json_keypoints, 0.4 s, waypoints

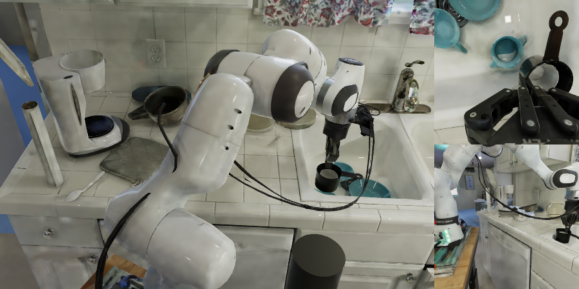R 673 -131 222, -8 -1 -100, -94 -34 8, 4. Camera -381 -305 1095, 69 37 -62, 48 -88 0
{"arm": {"points": [682.1, -129.7, 341.1, 683.9, -126.5, 220.6, 661.2, -134.7, 222.5]}}

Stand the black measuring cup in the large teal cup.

{"arm": {"points": [695.6, -137.5, 327.8, 697.1, -136.5, 207.3, 678.1, -144.1, 208.8]}}
